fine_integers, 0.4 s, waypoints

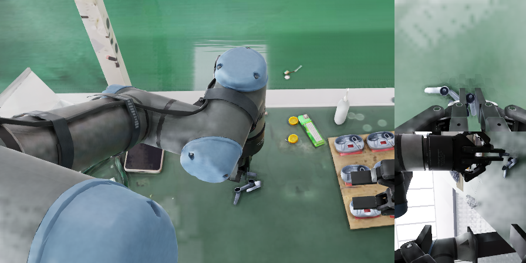R 347 -169 151, 2 98 -20, -1 -20 -98, 87. L 448 6 32, -1 1 -100, 95 -30 -1, 13. Camera -1 2 879, 54 10 -84, 5 -100 -9
34652,-16871,15075,-17753,178,-93,8750,44780,600,3234,-25205,-18541,87,1282

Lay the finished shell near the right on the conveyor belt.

34641,-16856,15041,-17736,155,-85,8757,44830,153,4234,-25548,-18584,189,4
